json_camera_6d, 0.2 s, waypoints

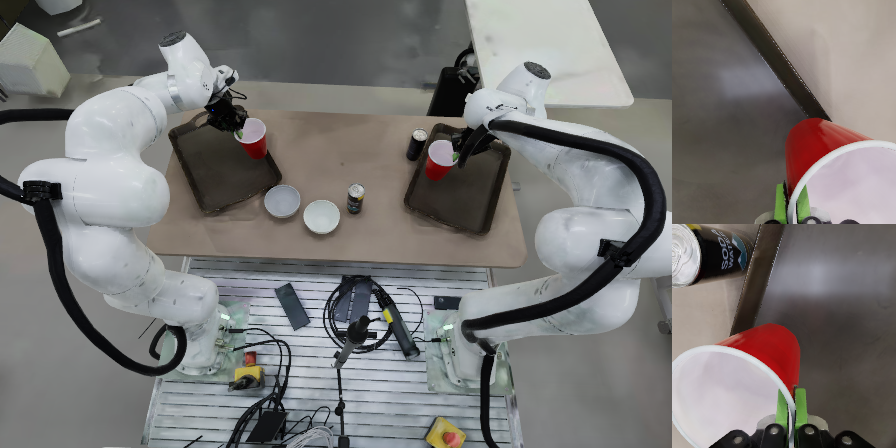R 376 -210 1126, -24 42 88, 97 14 19, 6. L -311 -285 1153, 21 44 87, 98 -6 -20, 5. Camera 1062, 2 -44 -90
{"right": {"position": [0.376, -0.210, 1.126], "rotation": [0.045, -0.898, 0.437, 0.971, 0.143, 0.194], "gripper": 0.006}, "left": {"position": [-0.311, -0.285, 1.153], "rotation": [0.037, -0.897, 0.440, 0.977, -0.060, -0.203], "gripper": 0.005}}

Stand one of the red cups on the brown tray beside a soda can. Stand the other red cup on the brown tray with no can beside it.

{"right": {"position": [0.419, -0.239, 1.141], "rotation": [0.037, -0.903, 0.428, 0.971, 0.133, 0.197], "gripper": 0.005}, "left": {"position": [-0.365, -0.310, 1.165], "rotation": [0.048, -0.899, 0.434, 0.978, -0.047, -0.205], "gripper": 0.005}}
